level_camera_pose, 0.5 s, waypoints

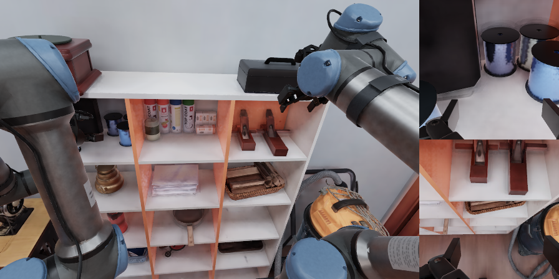R 290 272 654, -4 87 50, 99 -2 12, 88. L -473 490 801, -1 42 91, 100 4 -1, 88. Camera 593, 3 52 85, 100 -6 0
R573568413496587550599498512088 L382623450499542591600504499088

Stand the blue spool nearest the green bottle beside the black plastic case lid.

L395632462548539579585501448088
